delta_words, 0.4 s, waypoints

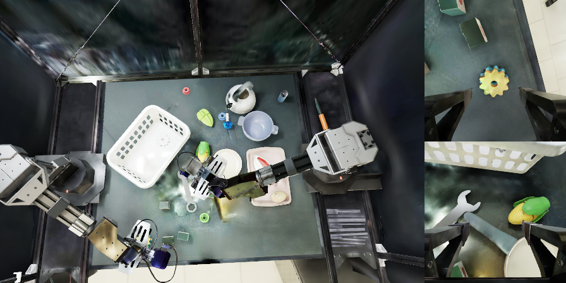R -45 916 176, -42 80 42, 53 -16 83, 63. L -240 933 -69, -1 100 1, -31 1 -95, 62. Camera 1003, 0 96 30, 100 0 0

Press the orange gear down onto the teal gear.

done
